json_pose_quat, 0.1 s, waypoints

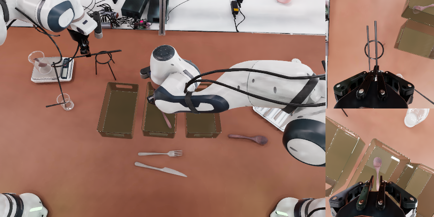R 460 -2 90, 4 0 -100, 44 -90 2, 24. L 660 343 175, -1 1 -100, -97 -22 1, 5. Camera -5 5 961, 45 -1 -89, 1 -100 2
{"right": {"position": [0.460, -0.002, 0.090], "rotation": [0.004, 0.974, 0.227, 0.018], "gripper": 0.024}, "left": {"position": [0.660, 0.343, 0.175], "rotation": [0.000, 0.782, -0.624, -0.005], "gripper": 0.005}}

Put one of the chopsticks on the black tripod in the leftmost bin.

{"right": {"position": [0.448, -0.053, 0.116], "rotation": [0.002, 0.974, 0.229, 0.001]}, "left": {"rotation": [-0.001, 0.783, -0.622, 0.001], "gripper": 0.000}}
